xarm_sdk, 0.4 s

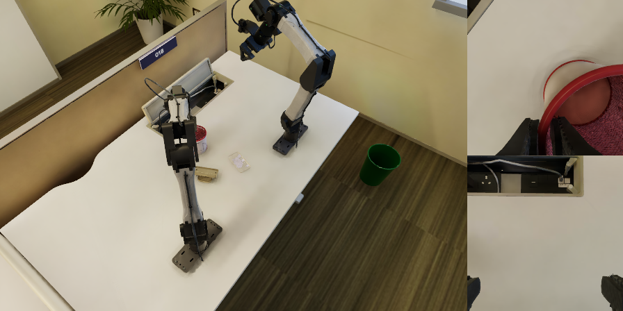R 273 -355 316, 48 1 -88, 0 -100 -1, 81. L 334 1 89, 14 -16 -98, -74 -67 0, 7. Camera -343 553 1095, 36 -47 -81, -79 -61 0
right.set_servo_cartesian([272.5, -354.9, 315.7, -179.0, -28.4, -0.4])
right.set_gripper_position(850)
left.set_servo_cartesian([333.6, 0.9, 88.6, 179.8, -12.6, -47.7])
left.set_gripper_position(72)

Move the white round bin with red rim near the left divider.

left.set_servo_cartesian([336.3, 67.2, 130.0, 180.4, -13.7, -38.7])
left.set_gripper_position(0)
